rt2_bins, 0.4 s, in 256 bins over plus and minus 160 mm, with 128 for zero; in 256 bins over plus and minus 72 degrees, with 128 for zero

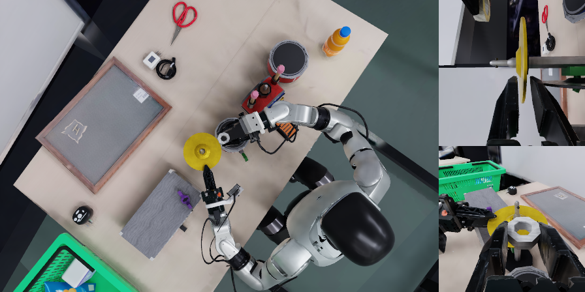R 339 65 212, 30 94 -19, 95 -30 -1, 32. L 309 158 160, 89 -46 0, 0 0 -100, 13. Camera 257 149 1194, 7 -6 -100, -66 -75 0

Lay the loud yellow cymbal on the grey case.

0 116 101 120 134 127 108 255 129 129 128 128 128 128 255
